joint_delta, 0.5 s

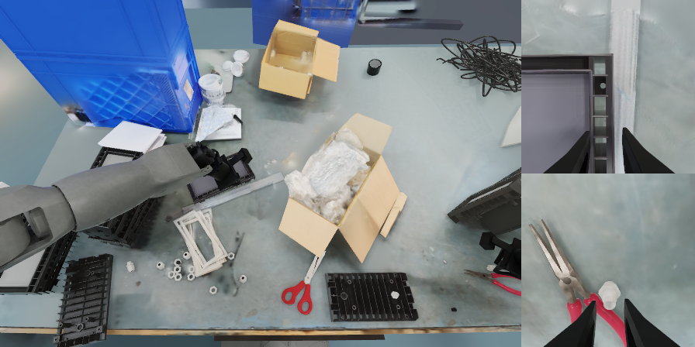R joints -29 -84 77 84 -26 -23 36, 344 -630 33, 1 0 -100, 82 -57 1, 23. L joints 55 45 -89 -81 44 33 23, 608 158 66, 21 -39 -90, -88 -47 -1, 25. Torso joints -102. Base. Head 0 58. Camera 160 62 819, 53 1 -85, 2 -100 0

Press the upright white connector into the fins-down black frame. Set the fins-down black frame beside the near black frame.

R500503500499500500499501 L492500501503504493495501 B500500500
